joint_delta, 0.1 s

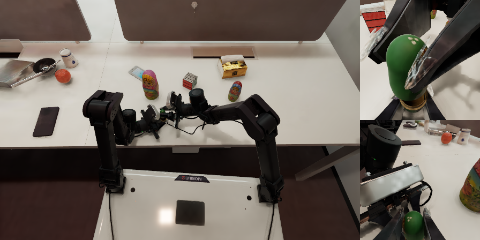R joints 43 122 67 33 -42 -17, 317 145 82, 5 96 -29, 100 -5 0, 23. L joints -5 113 19 69 48 22, 316 142 9, 52 -79 -31, -84 -55 0, 27. Camera -187 45 866, 51 2 -86, 6 -100 1

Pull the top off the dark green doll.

R481455504442480490487 L502493498489496502486
